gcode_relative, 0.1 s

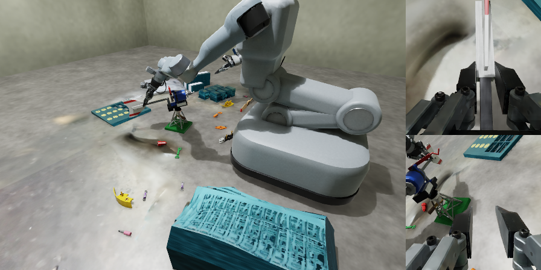R 437 -405 299, 58 69 -43, 52 -72 -46, 25. L 677 164 195, 42 37 -83, 68 -74 1, 17. Camera -277 1069 770, 41 -73 -54, -87 -49 1

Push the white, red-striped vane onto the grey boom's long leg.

T1 G91 G1 X0.0 Y0.0 Z0.0 A0.0 B0.0 C0.0 S25.0
T2 G91 G1 X-1.5 Y-1.1 Z1.2 A0.1 B-0.1 C-0.1 S0.0
